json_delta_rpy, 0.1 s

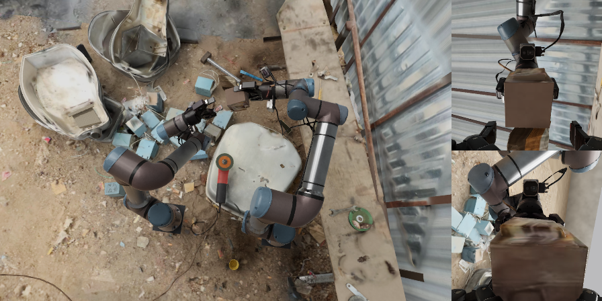R 545 -1 545, 1 94 -35, -11 35 93, 76. L 506 78 506, 44 -82 35, 12 -34 -93, 88. Camera -58 -27 1615, 30 4 -95, 13 -99 0

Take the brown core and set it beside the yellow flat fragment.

{"right": {"position": {"x": -0.4, "y": -0.3, "z": -1.1}, "grip": 0.41}, "left": {"position": {"x": 2.1, "y": -3.1, "z": 1.4}}}
